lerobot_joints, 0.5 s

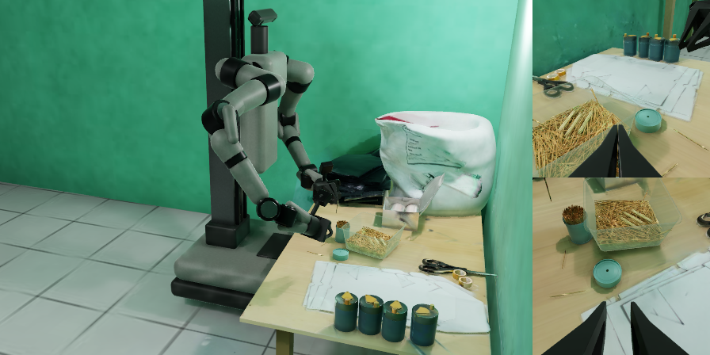R joints 11 85 -25 -94 39 -36 -46, 362 -310 138, 34 79 -52, 92 -39 0, 19. L joints 21 43 -43 -108 -4 -25 -2, 331 -48 136, 61 -79 -8, -79 -61 -7, 1. Torso joints 298. Base. Camera 684 -1748 848, -32 88 -34, 94 34 0
{"right_j1.pos": 11.4, "right_j2.pos": 85.4, "right_j3.pos": -25.1, "right_j4.pos": -94.3, "right_j5.pos": 39.3, "right_j6.pos": -36.0, "right_j7.pos": -46.3, "right_grip.pos": 21, "left_j1.pos": 21.3, "left_j2.pos": 42.7, "left_j3.pos": -42.7, "left_j4.pos": -107.8, "left_j5.pos": -3.8, "left_j6.pos": -24.9, "left_j7.pos": -2.1, "left_grip.pos": 1, "t1.pos": 297.7, "forward.pos": 0.0, "left.pos": 0.0, "turn_left.pos": 0.0}

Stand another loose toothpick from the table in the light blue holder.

{"right_j1.pos": 11.4, "right_j2.pos": 85.4, "right_j3.pos": -25.1, "right_j4.pos": -94.3, "right_j5.pos": 39.3, "right_j6.pos": -36.0, "right_j7.pos": -46.3, "right_grip.pos": 22, "left_j1.pos": 23.6, "left_j2.pos": 33.8, "left_j3.pos": -39.5, "left_j4.pos": -98.6, "left_j5.pos": -3.6, "left_j6.pos": -35.3, "left_j7.pos": -5.2, "left_grip.pos": 0, "t1.pos": 297.7, "forward.pos": 0.0, "left.pos": 0.0, "turn_left.pos": 0.0}
